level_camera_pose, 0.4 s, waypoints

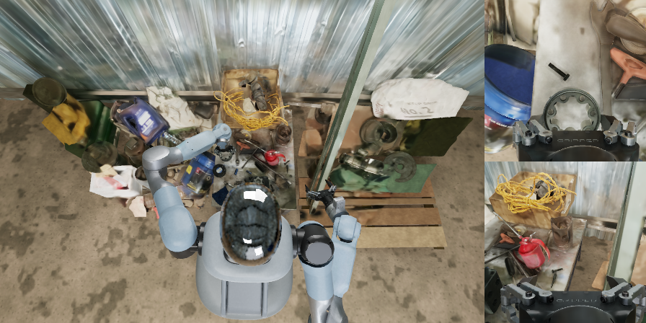R 365 1136 311, -18 59 79, 97 -2 23, 104. L -97 1337 536, 1 100 1, 100 -1 6, 82. Camera 1388, 0 94 35, 100 0 0
R591784328482559579597498523104 L476834384501600501600499506082

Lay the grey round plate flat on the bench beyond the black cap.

L475843384500600500600500506060
